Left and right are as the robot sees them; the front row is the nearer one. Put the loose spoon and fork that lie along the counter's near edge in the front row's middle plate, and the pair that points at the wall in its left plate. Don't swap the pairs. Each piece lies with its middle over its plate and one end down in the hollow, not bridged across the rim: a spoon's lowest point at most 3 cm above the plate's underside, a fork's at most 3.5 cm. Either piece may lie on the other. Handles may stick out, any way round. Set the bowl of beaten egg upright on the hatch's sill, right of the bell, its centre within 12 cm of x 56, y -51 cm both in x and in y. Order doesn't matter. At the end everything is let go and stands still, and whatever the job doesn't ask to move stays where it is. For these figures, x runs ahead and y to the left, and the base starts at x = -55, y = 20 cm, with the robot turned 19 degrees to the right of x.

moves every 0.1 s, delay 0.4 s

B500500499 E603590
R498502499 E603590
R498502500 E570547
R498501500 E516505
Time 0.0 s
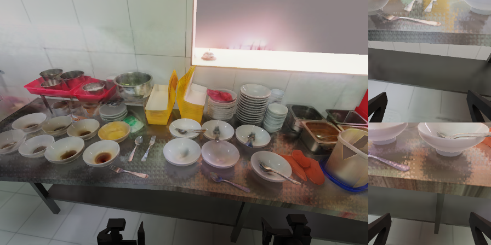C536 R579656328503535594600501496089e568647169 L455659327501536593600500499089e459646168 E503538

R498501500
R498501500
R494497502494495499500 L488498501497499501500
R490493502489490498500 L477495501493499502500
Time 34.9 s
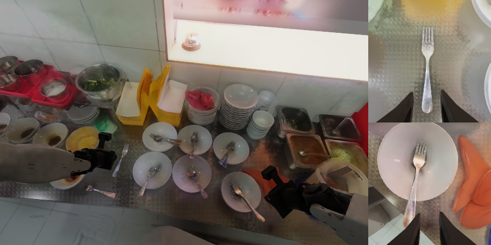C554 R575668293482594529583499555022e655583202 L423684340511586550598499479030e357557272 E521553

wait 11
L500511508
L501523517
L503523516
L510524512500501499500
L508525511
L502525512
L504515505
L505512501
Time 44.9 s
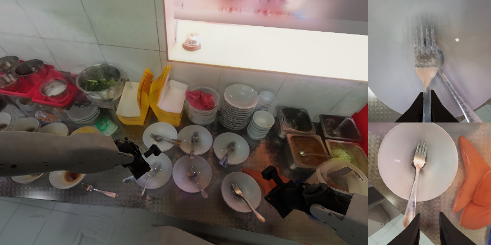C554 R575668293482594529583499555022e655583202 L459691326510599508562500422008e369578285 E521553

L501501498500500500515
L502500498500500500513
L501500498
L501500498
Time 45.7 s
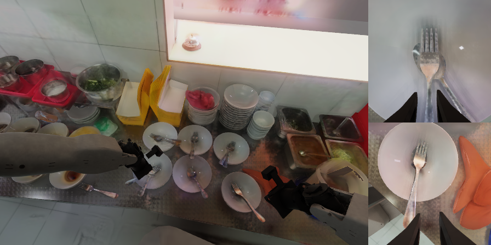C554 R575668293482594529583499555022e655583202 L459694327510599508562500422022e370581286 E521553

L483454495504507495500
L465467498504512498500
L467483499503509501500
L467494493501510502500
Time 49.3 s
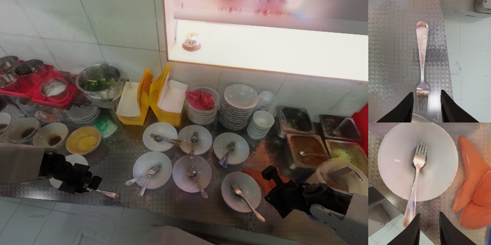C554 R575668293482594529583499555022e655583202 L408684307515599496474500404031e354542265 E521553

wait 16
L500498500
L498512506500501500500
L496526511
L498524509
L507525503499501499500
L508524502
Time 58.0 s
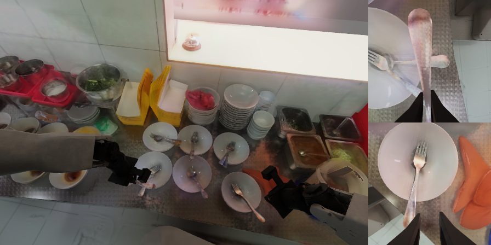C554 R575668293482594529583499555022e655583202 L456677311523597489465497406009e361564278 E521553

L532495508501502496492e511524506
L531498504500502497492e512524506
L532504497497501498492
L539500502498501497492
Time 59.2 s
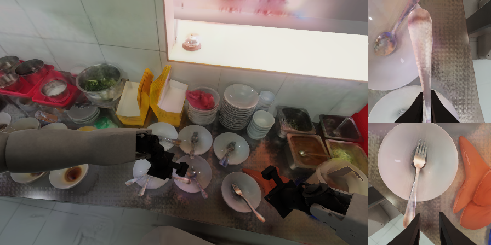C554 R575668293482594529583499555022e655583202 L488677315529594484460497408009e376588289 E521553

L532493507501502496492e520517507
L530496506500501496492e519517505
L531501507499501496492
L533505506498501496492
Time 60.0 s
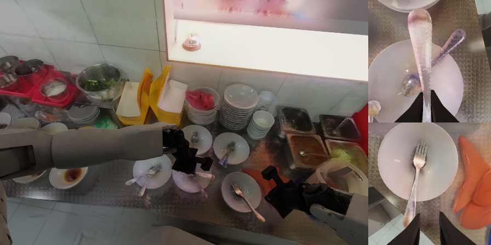C554 R575668293482594529583499555022e655583202 L513678319535592481457498410009e392603296 E521553

L501512502498500495492
L503507502499500496492
L504504501499500496492
L505503503499499496492
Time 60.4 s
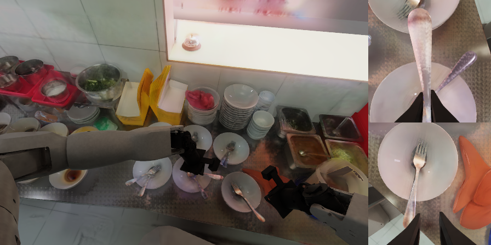C554 R575668293482594529583499555022e655583202 L520681319541589479455499411009e397608297 E521553

L504503504500499497492
L503504503500500497492
L504502502499500497492
L503500503
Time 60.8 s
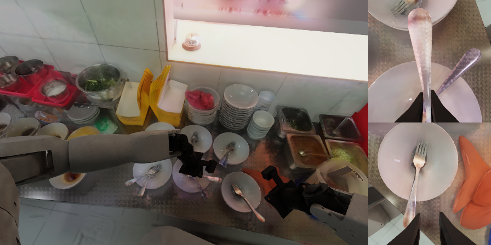C554 R575668293482594529583499555022e655583202 L520686319545586476455499411009e397609295 E521553

L502497503
L502495503
L503495503
L502495503
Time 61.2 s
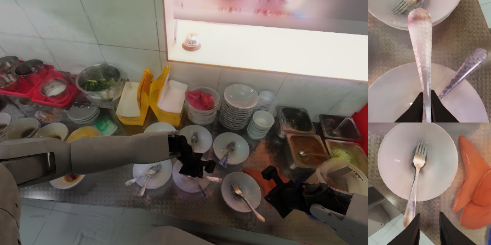C554 R575668293482594529583499555022e655583202 L520689319547585475455499411009e398611295 E521553

L502495503
L502495503
L501497502
L501497501
L500498501
L500498500
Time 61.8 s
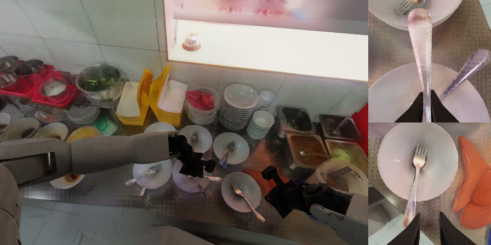C554 R575668293482594529583499555022e655583202 L521689319548584475455499411009e398611294 E521553

L500498500
hold
L500498500
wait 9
L501505502
L503511504
L503513504
L503511502
L503507500
L502505500501501500492
L501502500501501499515
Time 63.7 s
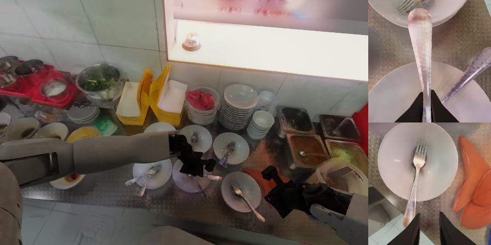C554 R575668293482594529583499555022e655583202 L521691321548584475456499410009e399612295 E521553

L500501499500500500515
L500501499500500500513
hold
hold
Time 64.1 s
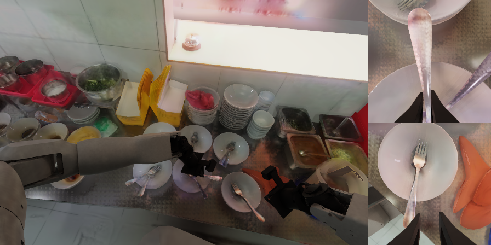C554 R575668293482594529583499555022e655583202 L522693322549584476455500411009e401613295 E521553

hold
hold
L499476500
L498453500
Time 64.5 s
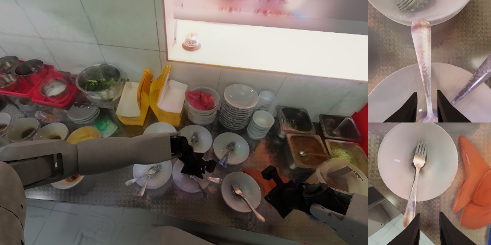C554 R575668293482594529583499555022e655583202 L522693321549584476455500411022e400613295 E521553

L485454504502495502500
L469468516505490505500
L462484513504490507500
L460495504502491507500
L461499505503489506500e474485483
L461499507503489506500e476486483
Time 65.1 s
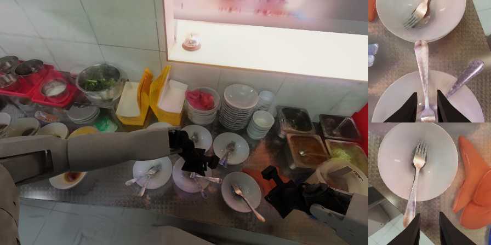C554 R575668293482594529583499555022e655583202 L522680322550584479458502409022e396608295 E521553

L459501505503489507500
L457503504503489508500
L460501505503489507500
L460499507503489506500
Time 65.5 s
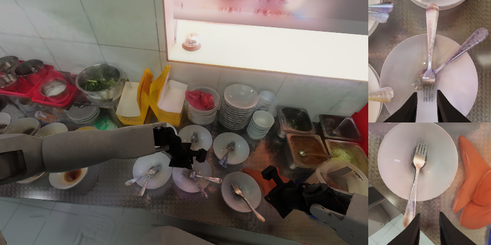C554 R575668293482594529583499555022e655583202 L508677326545589490472504404022e386602291 E521553

L459499507503488506500
L459500506503489507500
L459501505503489507500
L460500506504489507500
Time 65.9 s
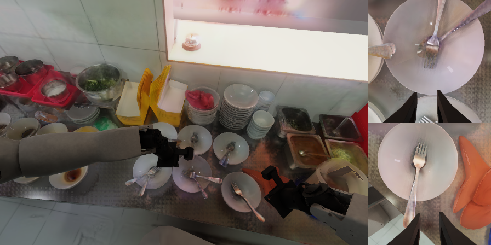C554 R575668293482594529583499555022e655583202 L493678330538592501487507401022e378596286 E521553

L460500505503489507500
L459500505503489507500
L459499507503489507500
L460499506503490507500
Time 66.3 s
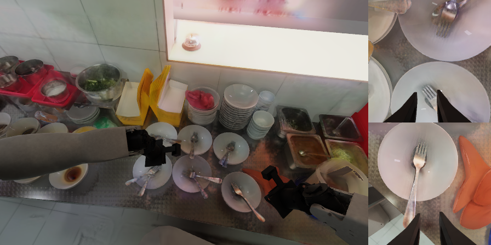C554 R575668293482594529583499555022e655583202 L479678333530595512503512401022e372589282 E521553

L460499506503489507500
L460499506503489507500
L461500505503489506500
L460500506503489506500
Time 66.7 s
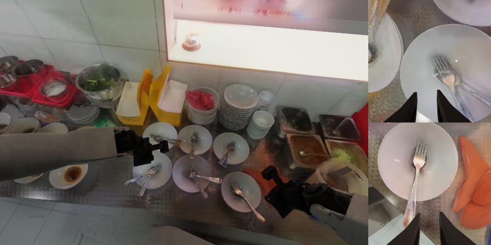C554 R575668293482594529583499555022e655583202 L465679337519596521517518403022e367582279 E521553

L459499505503489507500
L459499506503490507500
L460499507503490507500
L459498508503489507500
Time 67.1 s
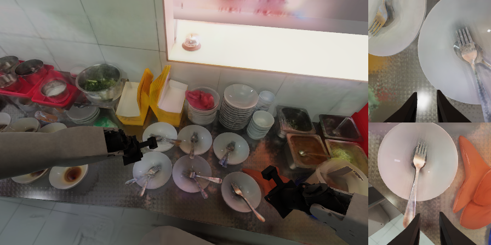C554 R575668293482594529583499555022e655583202 L451679340508596528531525408022e363576277 E521553

L461498508503489507500
L461498507503489507521
L460498507504489507521
L462498507503489506512
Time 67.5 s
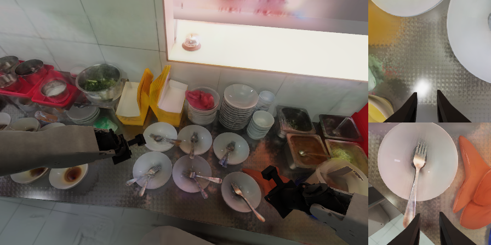C554 R575668293482594529583499555022e655583202 L436679344496594533542532415022e361571275 E521553

L462498508503489506500
L462497510504489506500
L465497509504490506500
L476497505502494504500
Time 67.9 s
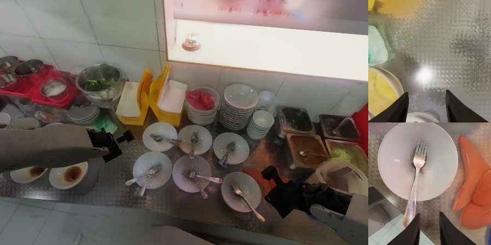C554 R575668293482594529583499555022e655583202 L422679347482592536552540424042e360567275 E521553

L482497504502495502500
L482496504502495502500
L481497505502495503500
L484497505502496503500
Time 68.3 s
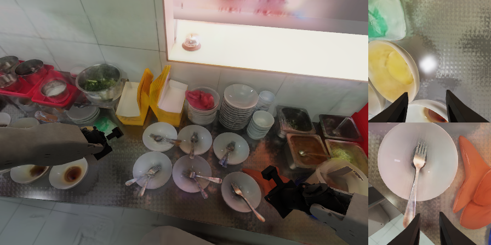C554 R575668293482594529583499555022e655583202 L409680350470588537558547434042e360565275 E521553

L488497503501497502500
L491498502501497501500
L491497502501497501500
L491497502501498502500
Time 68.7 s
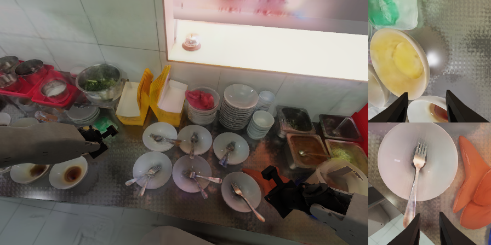C554 R575668293482594529583499555022e655583202 L402679351465586537561551439042e359564275 E521553

L491497502501498502500
L491497502
L495498501
L497497501
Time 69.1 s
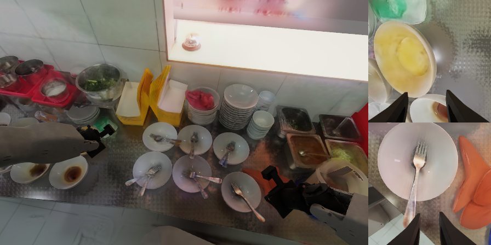C554 R575668293482594529583499555022e655583202 L399680352462585536563553442042e359564275 E521553

L498497501
L498497501
L498497501
L498497501
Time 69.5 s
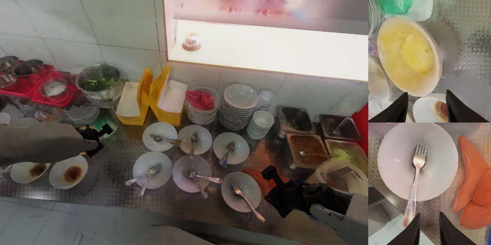C554 R575668293482594529583499555022e655583202 L397679353460584536563554444042e359564275 E521553

L499498501
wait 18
L498513498500503500500
L495526497500506500500
L493532495500506501500
L499524492498503500500
L499516500
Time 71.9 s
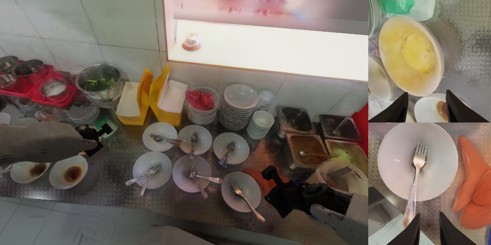C554 R575668293482594529583499555022e655583202 L396679354460584537562555444042e359564275 E521553

L496511507
L493510510
L495509507
L499509504
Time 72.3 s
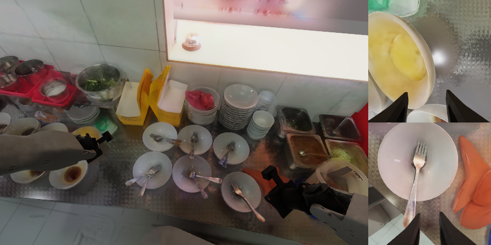C554 R575668293482594529583499555022e655583202 L393689352461583539557555439042e360569273 E521553

L500507502
L499506503
L498505503
L499505504
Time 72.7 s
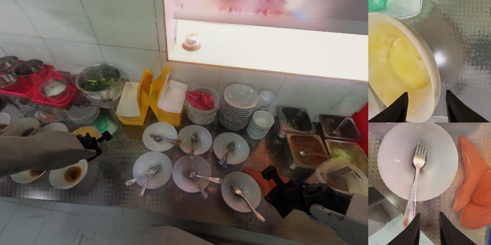C554 R575668293482594529583499555022e655583202 L391693355461583539557555440042e361573273 E521553

L499505502
L501503501
hold
L502499500e501496504
